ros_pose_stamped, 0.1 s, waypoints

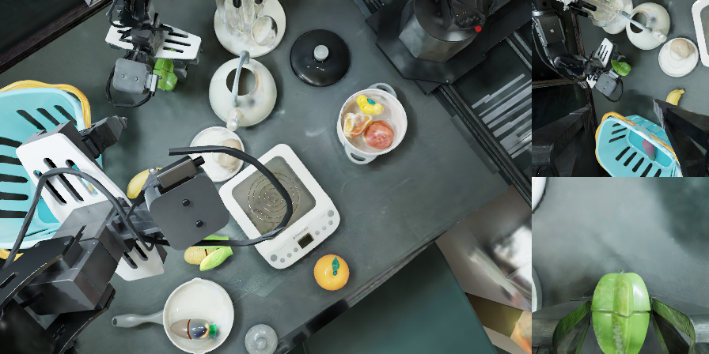R 218 -14 15, -17 17 -97, 74 67 -1, 43. L 19 66 312, 50 -47 -73, -78 12 -61, 60. Camera -125 3 703, 11 -8 -99, -58 -82 0
right_pose: {position: {x: 0.2176, y: -0.0139, z: 0.0155}, orientation: {x: -0.402, y: -0.908, z: -0.045, w: 0.111}}
right_gripper: {position: 0.0431}
left_pose: {position: {x: 0.0188, y: 0.0664, z: 0.3123}, orientation: {x: -0.556, y: 0.745, z: -0.363, w: 0.066}}
left_gripper: {position: 0.0603}

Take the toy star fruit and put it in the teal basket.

right_pose: {position: {x: 0.2193, y: -0.0159, z: 0.0370}, orientation: {x: -0.403, y: -0.907, z: -0.042, w: 0.111}}
right_gripper: {position: 0.0000}
left_pose: {position: {x: 0.0187, y: 0.0661, z: 0.3115}, orientation: {x: -0.557, y: 0.744, z: -0.363, w: 0.067}}
left_gripper: {position: 0.0604}
